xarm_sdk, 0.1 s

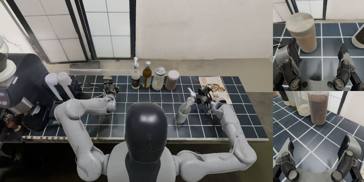R 524 -419 135, 74 63 -24, 64 -77 0, 105. L 604 215 119, 94 1 -33, 1 -100 0, 87. Camera -135 33 1117, 57 -1 -82, 0 -100 1
right.set_servo_cartesian([524.2, -419.0, 134.5, -179.5, -76.2, 39.6])
right.set_gripper_position(737)
left.set_servo_cartesian([604.3, 214.8, 119.3, -179.8, -70.7, 0.2])
left.set_gripper_position(613)

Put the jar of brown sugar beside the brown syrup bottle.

right.set_servo_cartesian([524.2, -419.1, 134.3, -179.6, -76.1, 39.6])
right.set_gripper_position(739)
left.set_servo_cartesian([601.7, 236.2, 118.6, -179.3, -69.6, -0.3])
